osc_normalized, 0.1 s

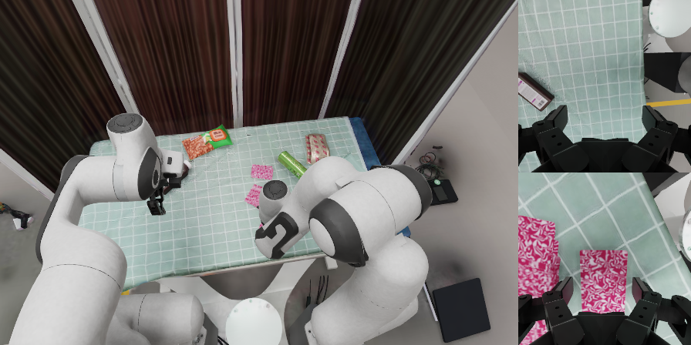R 327 -64 18, 2 -1 -100, -91 41 -2, 68. L 325 258 301, -1 1 -100, -100 -2 1, 85. Camera -105 10 1126, 53 -3 -85, -4 -100 2

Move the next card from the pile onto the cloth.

[-0.002, 0.001, 0.095, 0.000, 0.000, 0.000, -0.61, 0.000, 0.000, 0.000, 0.000, 0.000, 0.000, -1.00]
